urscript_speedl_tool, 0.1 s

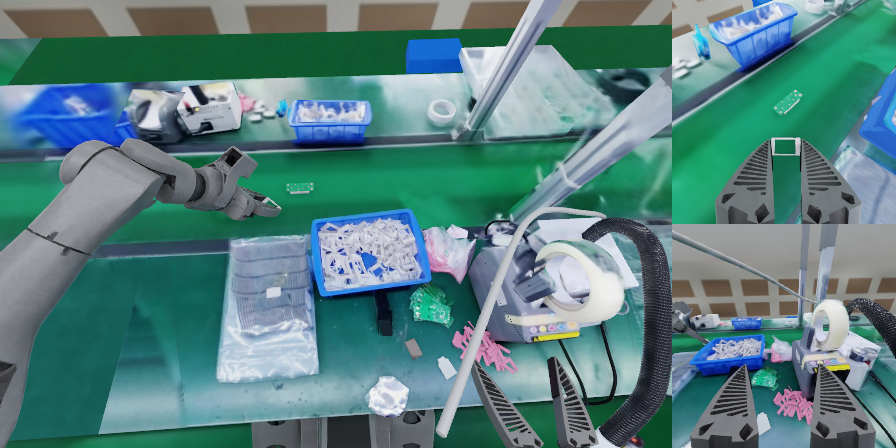R 291 491 2, -1 34 94, 100 2 1, 119. L -168 616 373, 34 87 36, 75 -1 -66, 50. Camera 651, 1 89 46, 100 -1 0

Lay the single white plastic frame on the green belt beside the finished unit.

speedl(in_tool([0.000, 0.000, 0.000, 0.00, 0.00, 0.00]), a=5) # right
rq_move(3) # right
speedl(in_tool([-0.006, -0.016, 0.023, 0.00, 0.00, 0.00]), a=5) # left
rq_move(160) # left
